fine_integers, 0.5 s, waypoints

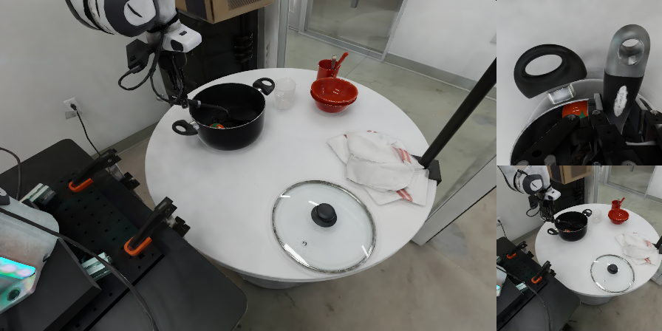R 482 169 140, -1 -2 -100, 52 86 -2, 28. Camera 127 -382 563, 49 43 -76, 63 -78 -4
48191,16946,14008,-8431,-30246,401,2826

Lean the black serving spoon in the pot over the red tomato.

45539,12962,15098,-3213,-31281,29,4
